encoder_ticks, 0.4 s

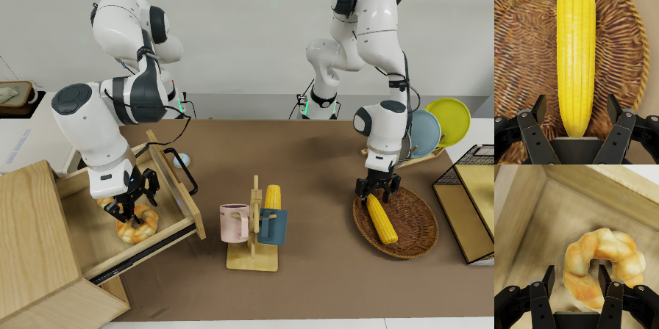R joints 9 31 -5 -66 10 106 -53, 742 -271 229, 14 13 -98, 83 -56 5, 57. L joints -25 10 25 -134 -8 169 1, 622 437 42, 44 7 -90, 14 -99 -1, 75. Camera 1072 -31 892, -59 3 -81, 2 100 2
2150,2405,1987,1294,2162,3250,1450,57,1768,2167,2328,523,1962,3976,2061,75

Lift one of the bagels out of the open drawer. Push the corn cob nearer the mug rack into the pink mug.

2152,2395,1987,1271,2159,3277,1445,58,1802,2182,2290,523,1913,3991,2108,75
